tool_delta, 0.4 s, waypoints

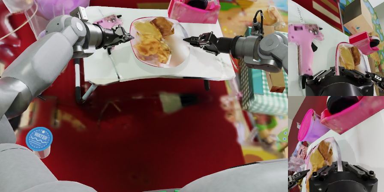R 268 827 708, -70 53 48, 63 77 7, 11. L 81 825 694, 62 59 52, 68 -74 3, 8. Camera 1080, 13 86 50, 99 -15 0

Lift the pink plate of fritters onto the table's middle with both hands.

R498509511500500500489 L499490511500500500492
